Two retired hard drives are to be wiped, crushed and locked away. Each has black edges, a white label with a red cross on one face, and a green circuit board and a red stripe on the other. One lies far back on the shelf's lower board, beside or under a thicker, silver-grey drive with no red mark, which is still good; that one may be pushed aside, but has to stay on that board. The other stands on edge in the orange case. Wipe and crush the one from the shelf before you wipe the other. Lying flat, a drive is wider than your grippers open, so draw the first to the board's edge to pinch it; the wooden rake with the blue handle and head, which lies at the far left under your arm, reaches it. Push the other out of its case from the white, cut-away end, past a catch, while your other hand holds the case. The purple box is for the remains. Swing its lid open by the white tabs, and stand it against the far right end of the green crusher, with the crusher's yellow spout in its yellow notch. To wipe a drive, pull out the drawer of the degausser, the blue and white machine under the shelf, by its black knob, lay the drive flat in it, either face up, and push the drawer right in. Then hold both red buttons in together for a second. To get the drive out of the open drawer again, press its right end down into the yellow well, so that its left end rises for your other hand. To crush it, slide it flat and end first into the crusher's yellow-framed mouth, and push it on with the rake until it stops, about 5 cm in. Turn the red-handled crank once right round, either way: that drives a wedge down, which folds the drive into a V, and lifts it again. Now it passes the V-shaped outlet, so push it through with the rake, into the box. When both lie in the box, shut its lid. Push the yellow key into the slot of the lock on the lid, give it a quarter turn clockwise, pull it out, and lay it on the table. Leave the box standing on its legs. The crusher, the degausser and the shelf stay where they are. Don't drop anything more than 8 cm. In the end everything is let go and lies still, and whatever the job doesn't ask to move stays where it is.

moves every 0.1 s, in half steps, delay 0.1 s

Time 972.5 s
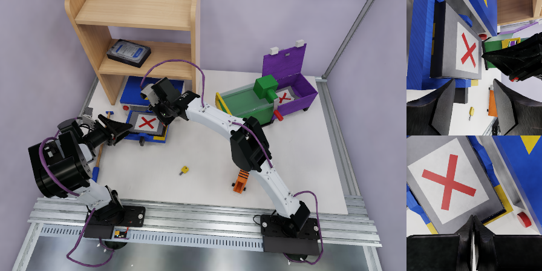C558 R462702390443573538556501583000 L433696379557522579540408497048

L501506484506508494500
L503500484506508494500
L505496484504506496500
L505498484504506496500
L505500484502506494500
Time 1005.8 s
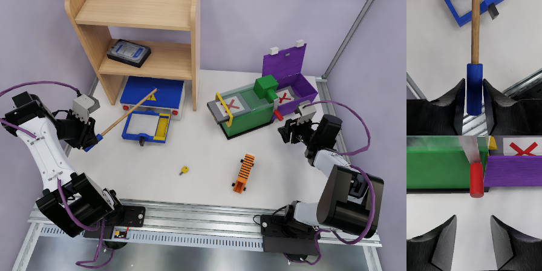C558 R584696380462536585592500540045 L417673351541575552578500438021

L553508519506560500490
L549534517506556500490
L545554515504550498490
L537562510504542498490
L539566512504534498490
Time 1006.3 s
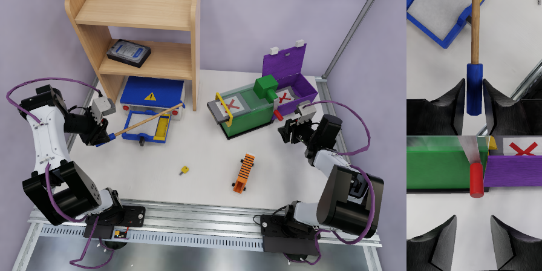C558 R584696380462536585592500540045 L426679354556575536553501415021

L539558518506526498490
L541550522506522498490
L533538520506516498490
L531522518504508496490
L531510516
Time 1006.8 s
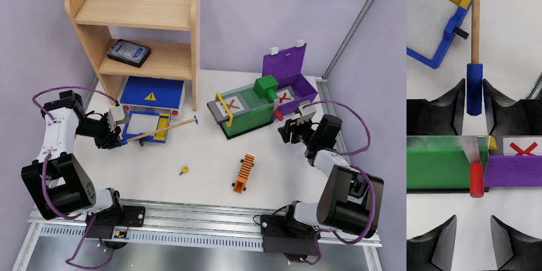C558 R584696380462536585592500540045 L432689356560575528539502408021

L531504512
L529502508
L526502504498498494490
L524502503498498496490
L524500501
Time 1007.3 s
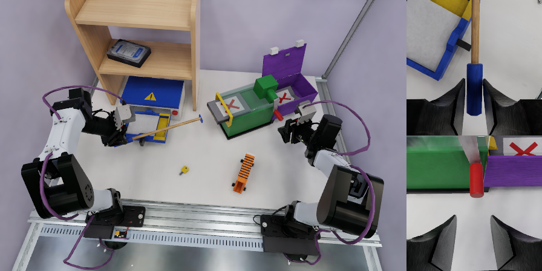C558 R584696380462536585592500540045 L436691359561574528538504407021

L524500501
L516500499
L510498497
L504498494
L504500494
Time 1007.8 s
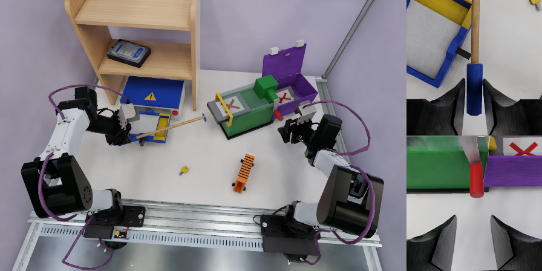C558 R584696380462536585592500540045 L439691361562574528538503408021

L504500492
L504500492
L504498492
L502498494
L502500496
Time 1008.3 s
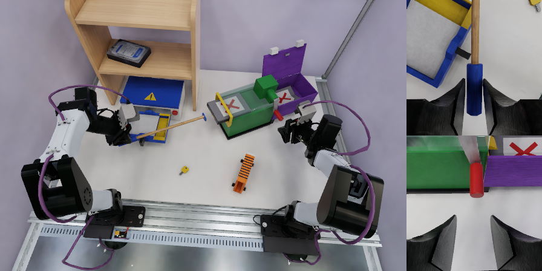C558 R584696380462536585592500540045 L439691360561574528539503408021

L502502496
L502502496
hold
hold
hold
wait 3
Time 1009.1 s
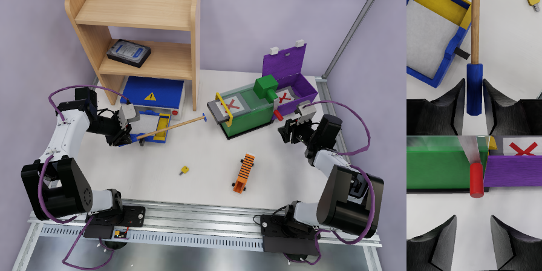C558 R584696380462536585592500540045 L440691360562574528538503408021

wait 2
L508500504498498498490
L518498505
L527496508500496496490
L527494512
L527494518504494498490
L528490524506494498490
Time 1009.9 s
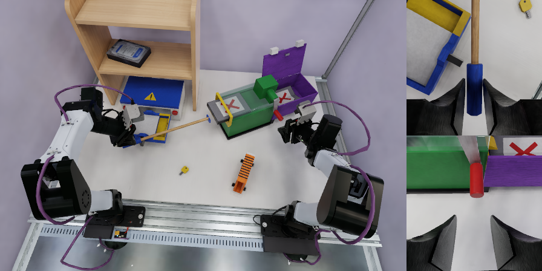C558 R584696380462536585592500540045 L444691359563573525538499408021

L532494530506494500490
L530496532506494502490
L526496532506494502490
L514496529508494502490
L512498529508494502490
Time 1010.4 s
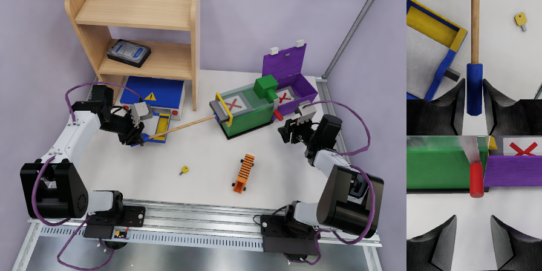C558 R584696380462536585592500540045 L451690360564573525539497408021

L510498531508494504490
L512498533510496503490
L512498533510496503490
L512498533510496503490
L512498533508496502490
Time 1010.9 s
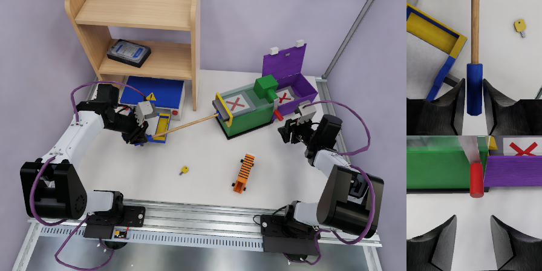C558 R584696380462536585592500540045 L454690361564573525540497408021

L506498532508496502490
L502500530508498502490
L498498528510498503490
L498496528510498503490
L498496528510498503490
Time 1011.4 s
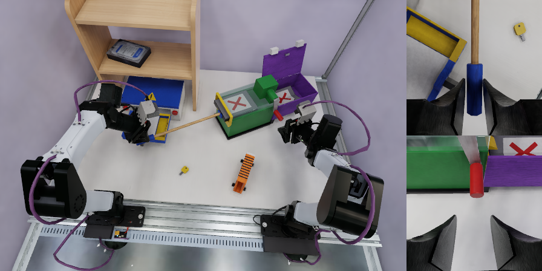C558 R584696380462536585592500540045 L455690362564573525540496408021

L498496526510498503490
L497496524510498501490
L497496520508498502490
L497496514506498502490
L498496508
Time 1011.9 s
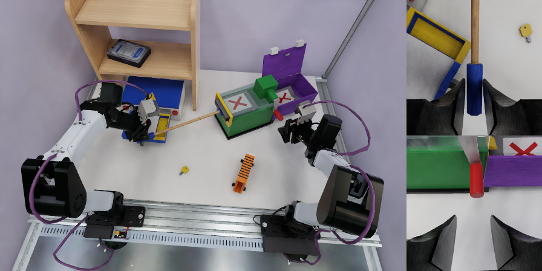C558 R584696380462536585592500540045 L455691364563573528541500409021

L498496504
hold
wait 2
L510496503
L518496507
L533496514
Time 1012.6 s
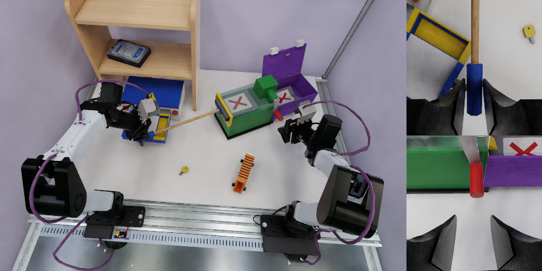C558 R584696380462536585592500540045 L455691365562573529541501409021

L541494520
L554494527
L558494531
L548494529
L542494530
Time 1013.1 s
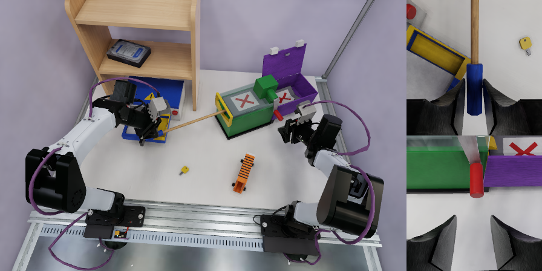C558 R584696380462536585592500540045 L464692367562574527540500408021

L534492528
L532492528504498498490
L528490526506498498490
L523490523506498498490
L521488521506498498490
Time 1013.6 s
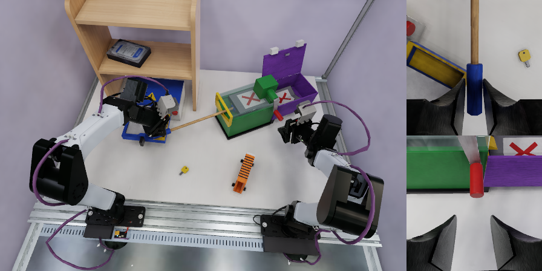C558 R584696380462536585592500540045 L470693370562574526540499408021

L521486521506498498490
L523486523506498498490
L521488523506498500490
L515488519506500500490
L511486517508500498490
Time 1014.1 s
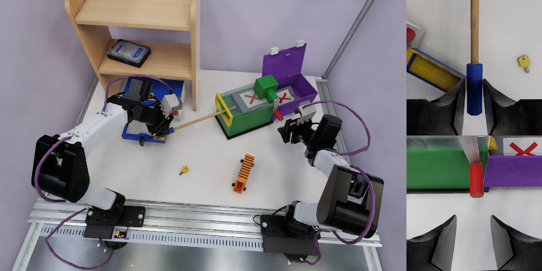C558 R584696380462536586592500540045 L473693371562574526541498409021

L511484517508500498490
L511484517508500498490
L511484517508500498490
L511484517508500498490
L511486517508500496490
L511486517508500496490
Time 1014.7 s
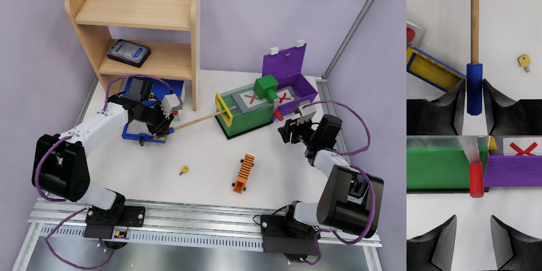C558 R584696380462536585592500540045 L472693371561575526541499409021

R495500516 L501482516510500495490
R490498535 L489480515514500495490
R485496551498502498500 L479476513516500495490
R482490563 L471474510518500493490
R484484567 L472474508516500493490
R488484567502504498500 L480484497512502495490
R495488548 L489498487504506498490
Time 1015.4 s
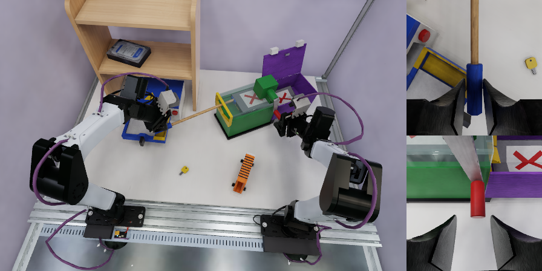C558 R581697387462538584591501541045 L470689374562572533543504410021

R498490532 L491502487502506498490
R499492514502504498460 L491502487
R499494510502502498460 L491502485
R499494510502502498467 L493502486
R499494510502502498483 L495502488
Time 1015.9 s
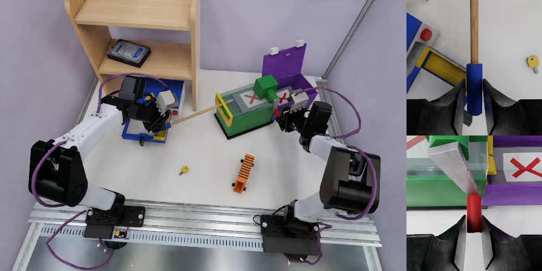C558 R581696391463538585592500540019 L469689374562571533542505409021

R499494510502500500483 L500502492
R497494510502500500483 L502502494
R521482521 L502502496
R548468531
R548468531
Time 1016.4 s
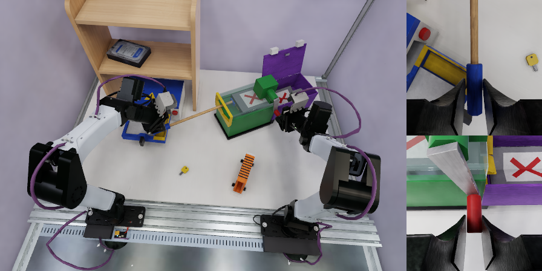C558 R581696391463539584592501540019 L469689373563570533541505409021

R552450535506498498490
R550436533508498496490
R542446528508498496490
R532428526510496495490
R527418522510496495490
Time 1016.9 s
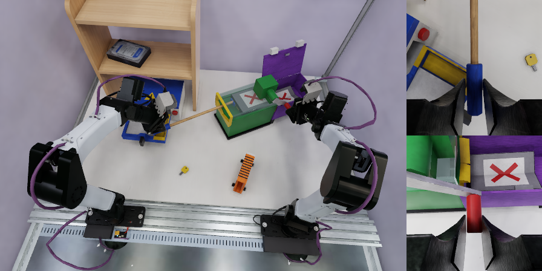C558 R590689395463540584592504538019 L469689373564570532541505409021

R523428521510498495490
R511414515510498495490
R501404510512498493490
R499410510514498493490
R482394503516496493490
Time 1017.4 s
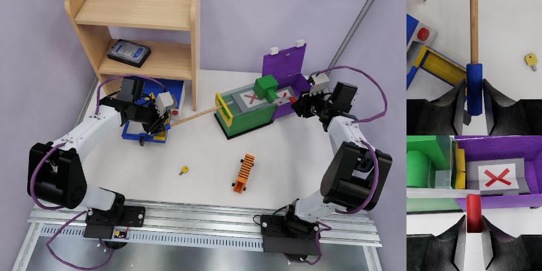C558 R593682396463543583592506538019 L469689373564570532541505409021

R466378496520496493490
R466380496520496495490
R443370487524494497490
R420372477522492501490
R423388479520490505490
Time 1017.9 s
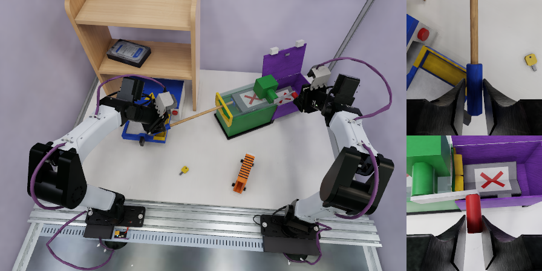C558 R593674396469546583594500535019 L469689373564570532540505409021

R400402470517488509490
R382422465513486515490
R394438468511486515490
R382464463507484520490
R380494463503484520490
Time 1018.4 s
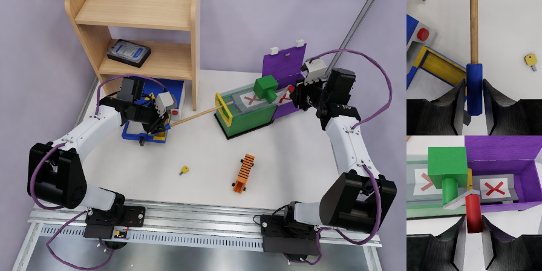C558 R583662392472542587594493533019 L469689373564570532540505409021

R406506476503486516490
R410530477503488514490
R425548485503494510490
R447542493506498504490
R460554498506500502490
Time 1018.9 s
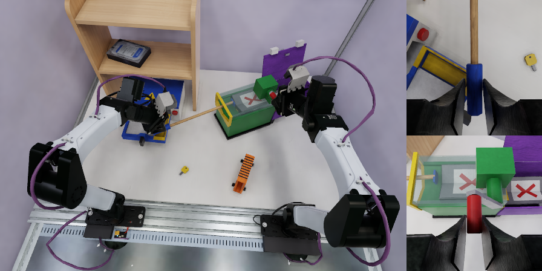C558 R566665384463540584592501540019 L469689373564570532540505409021

R474558504508502500490
R483542509512502499490
R495550512514504497490
R503556516514504497490
R503546516514504499490
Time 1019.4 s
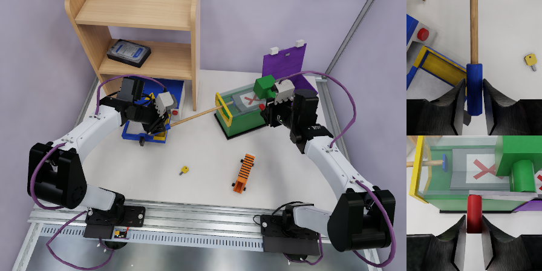C558 R560677382461542582591503541019 L469689373564570532540505409021

R517552521512504499490
R528552526512502499490
R526540524512502499490
R534540530512498499490
R542534532514496501490
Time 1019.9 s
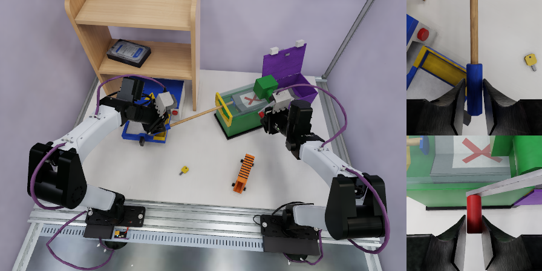C558 R563690384465543583592501539019 L469689373564570532540505409021

R538522528514496501490
R542516532514494501490
R540504530514494501490
R544504529514494501490
R528498524512494499490
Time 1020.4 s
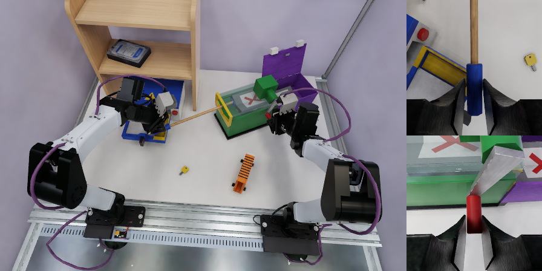C558 R573696387466542584593501537019 L469689373564570532540505409021

R521492523510492499490
R519490521508494500490
R523488521506494500490
R517488521506492500490
R517488519506494498490
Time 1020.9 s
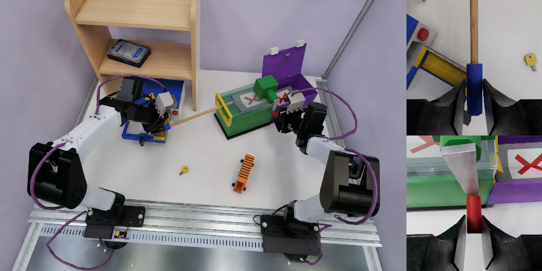C558 R578697390466540585593502537019 L469689373564570532540505409021

R515488517506494498490
R515488517508494498490
R517488519508494498490
R515488517508494496490
R509490515508494496490
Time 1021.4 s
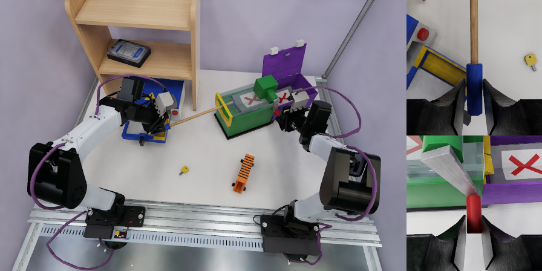C558 R581696391465540585593503537019 L469689373564570532540505409021

R505492514506494496490
R505492514506494496490
R505492514506494496490
R505492514506494496490
R503494512506494496490
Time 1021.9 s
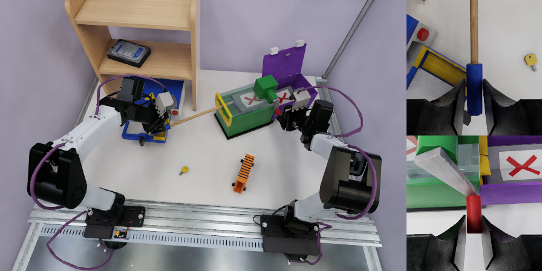C558 R582696391465540585593503538019 L469689373564570532540505409021

R503494512508496496490
R503494512508496496490
R503494512508496496533 L514504501492502506490
R503494512508496496533 L530510502487504515490
R503494512508496496530 L555508515487504513490
R500492508504496496500 L577500521493502510490
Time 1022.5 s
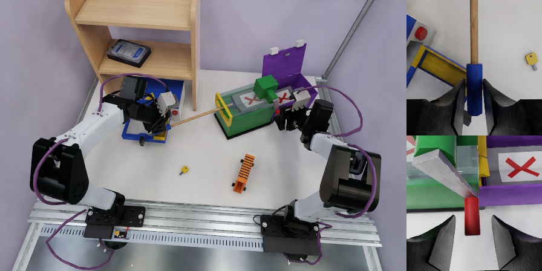C558 R582696392464539585593502538050 L471691374561574529540503408021

R507494476 L584496527496498504490
R513498445 L586494533
R519506415 L591494539500496502490
R521512390 L595492542
R511518413492498502500 L597490542
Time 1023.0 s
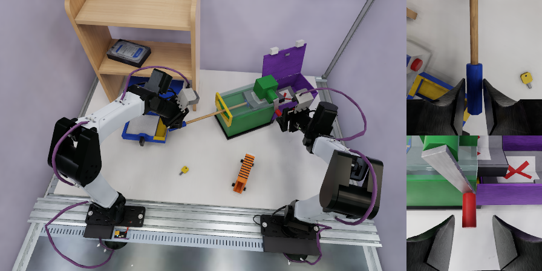C558 R585693389465535587592497539051 L485692379558578525538501408021

R498528440488496505500 L595490542
R488534463486496505500 L580488535504498498490
R488540467484498507500 L568488530
R490540469484500507500 L558486525504498500490
R490538469484500507500 L553486523
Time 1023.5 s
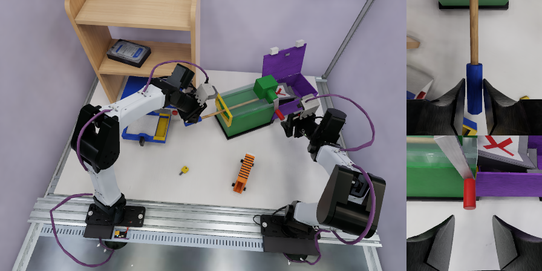C558 R587691383464534587592494540051 L499693385557579525538501408021

R492532472486500507500 L551486521
R497516484492500504500 L547488517502498500490
R500502494 L543488513
R502496498 L541488514
R500496500 L543490513
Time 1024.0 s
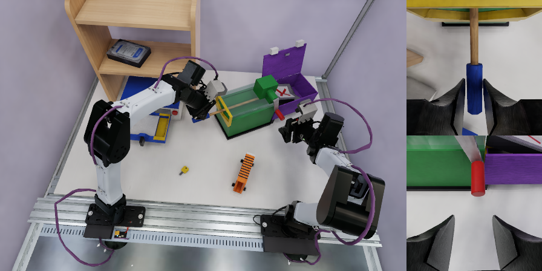C558 R585696379463539584591500540051 L507692389556579525538502408021

L545490513
L545490513
L545490513
L545488513
L545488511
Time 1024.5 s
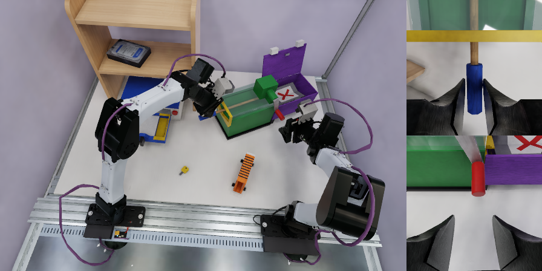C558 R585695379463538585591500540051 L514692392556579525539502408021

L532490506
L522492501
L512492495
L510490497
L498488492502500496490
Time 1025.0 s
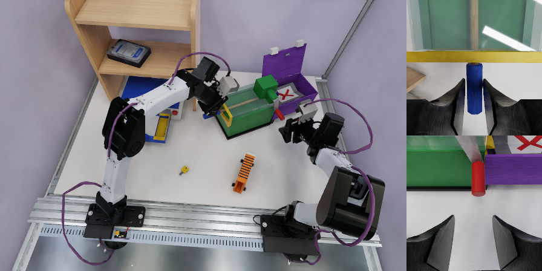C558 R585695379463538585591500540051 L517693393556579525539502408021

L487488489504500492490
L483488487504500492490
L479484485505502490490
L481470489507502490490
L479470491507502490490
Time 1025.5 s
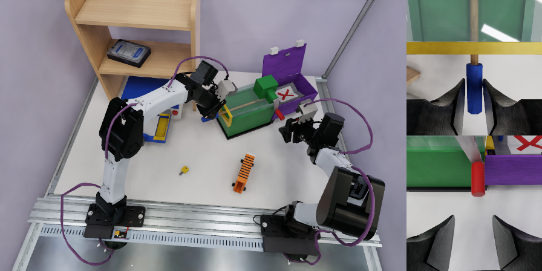C558 R585695379463538585591500540051 L515695391555580524539501408021

L480470493506502492490
L484470495506502492490
L484472495502502502490
L480474493497502512490
L482474493497502512490
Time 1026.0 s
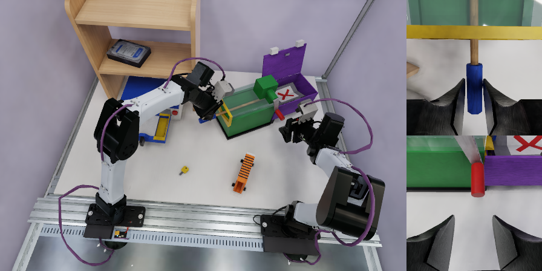C558 R585695379463538585591499540051 L513694390556579525539501408021

L482480493497502512490
L483500491497502510490
L486508493498502508490
L490504499
L490504499
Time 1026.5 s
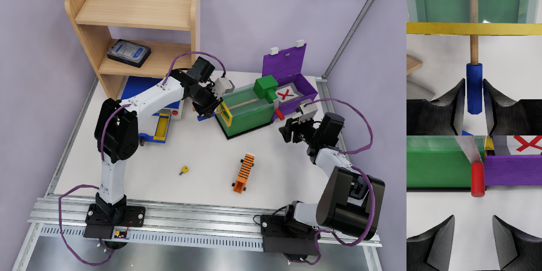C558 R585695379463538585591499540051 L512691389553581524539501408021

L490504499
L492504496
L492504496
L494504496
L494504494
